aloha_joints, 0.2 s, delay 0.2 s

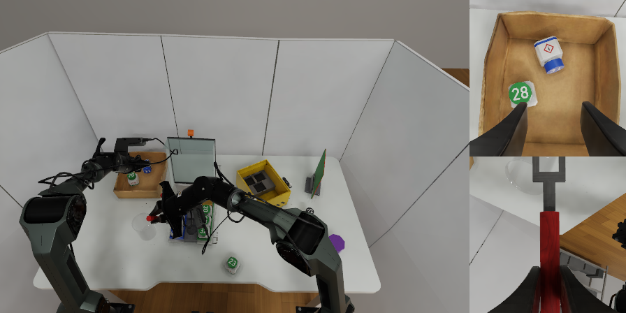R joints 53 116 -96 42 43 91, 240 180 240, -5 75 -66, -89 -34 -32, 15. L joints 5 113 -77 2 24 -2, 500 340 156, 57 4 -82, 6 -100 0, 43. Camera -103 -45 923, 65 -1 -76, 1 -100 2
[0.088, 1.967, -1.339, 0.043, 0.416, -0.042, 0.43, 0.917, 2.019, -1.670, 0.739, 0.749, 1.581, 0.15]

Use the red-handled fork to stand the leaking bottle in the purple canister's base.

[0.088, 1.967, -1.339, 0.043, 0.416, -0.042, 0.44, 0.947, 2.169, -1.848, 0.854, 0.687, 1.634, 0.00]
